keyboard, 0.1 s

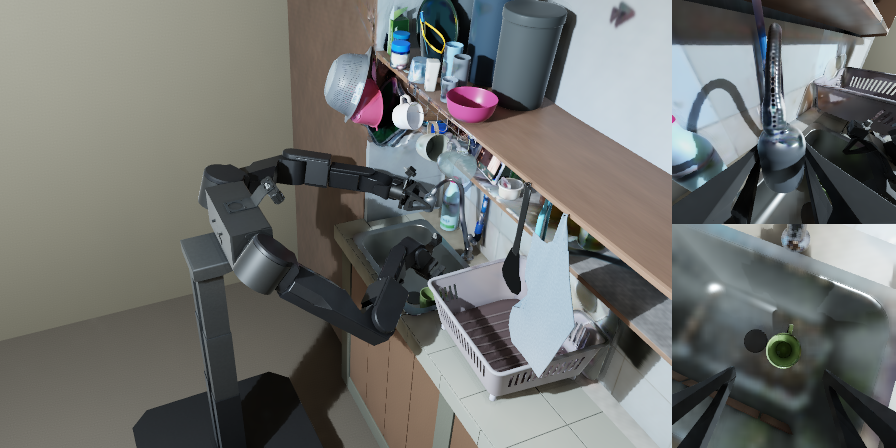R 298 1332 1662, 38 85 36, 68 1 -73, 96. L 312 1172 1838, 90 17 -39, -40 1 -92, 45. Base. Camera 1518, 0 56 83, 100 0 0

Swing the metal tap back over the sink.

R> a13 r22 s11 i2 l3 L> x2
